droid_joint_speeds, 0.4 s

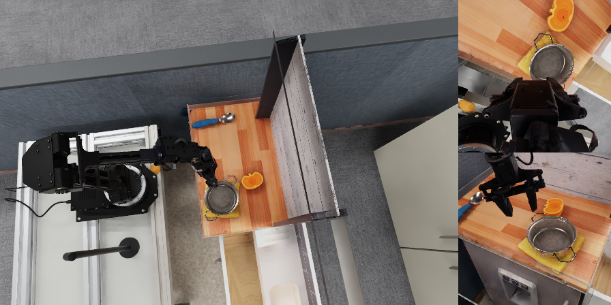R joints 5 -17 41 -13 57 -21, 225 -14 119, 12 -17 -98, 52 -83 21, 35. Camera 262 -163 887, 4 26 -96, 99 -13 0

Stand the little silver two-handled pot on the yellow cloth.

done
